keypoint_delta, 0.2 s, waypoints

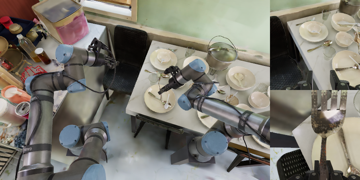R 170 884 483, -51 86 -2, 69 42 58, 14. L -109 672 560, 57 68 45, 69 -10 -72, 32. Camera 1049, 0 87 49, 100 0 0

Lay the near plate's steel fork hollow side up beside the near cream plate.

R548494541463465508424444508 L609560516534473441564470470
